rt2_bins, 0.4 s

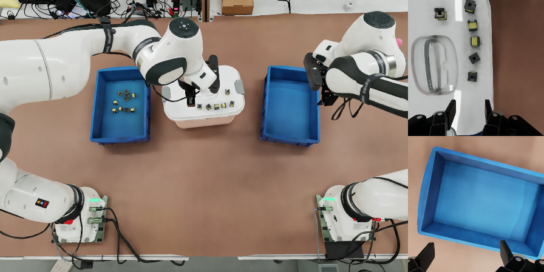R 373 -393 240, 1 0 -100, 99 11 1, 90. L 356 72 242, 1 1 -100, -100 -6 -1, 45. Camera -87 23 1040, 35 0 -94, 0 -100 -1

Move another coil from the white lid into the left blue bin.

0 128 128 128 128 128 128 0 128 127 127 128 128 128 128
